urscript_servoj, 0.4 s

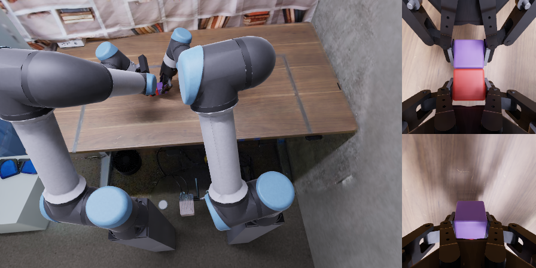R joints -168 -57 97 -131 -65 92, 574 111 62, -7 42 -91, -99 -17 0, 39. L joints -193 -65 115 -150 -113 66, 566 161 61, 7 -41 -91, -99 -17 0, 39. Camera -177 -26 946, 48 -2 -88, -9 -100 -2
servoj([-2.9372, -0.9927, 1.6962, -2.2891, -1.1346, 1.6081]) # right
rq_move(138) # right
servoj([-3.3613, -1.1346, 2.0013, -2.6116, -1.9708, 1.1468]) # left
rq_move(138) # left

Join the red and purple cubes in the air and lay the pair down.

servoj([-2.9359, -0.9544, 1.7111, -2.3398, -1.1308, 1.6067]) # right
rq_move(255) # right
servoj([-3.3622, -1.0829, 2.0127, -2.6704, -1.9728, 1.1467]) # left
rq_move(255) # left
